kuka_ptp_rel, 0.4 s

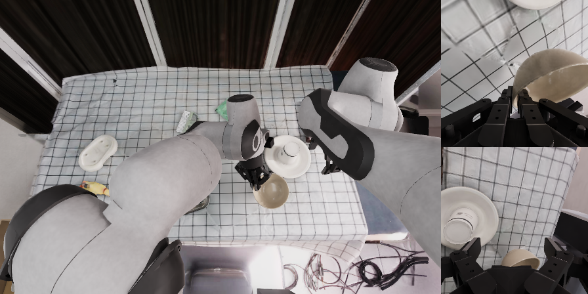R joints 18 8 -25 -123 4 116 22, 484 -308 199, -25 3 -97, -94 -23 24, 85. L joints -32 33 -1 -105 -29 117 -31, 427 -129 89, -48 -22 -85, -37 -83 42, 6. Camera 222 -24 885, 39 2 -92, 4 -100 -1

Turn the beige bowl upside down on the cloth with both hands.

R: PTP_REL {A1 -3.84, A2 -6.75, A3 -0.70, A4 -9.41, A5 9.46, A6 6.31, A7 -33.27}
R: GRIP(84.7)
L: PTP_REL {A1 0.79, A2 -1.89, A3 -3.56, A4 -3.87, A5 -0.91, A6 10.66, A7 19.53}
L: GRIP(0.4)
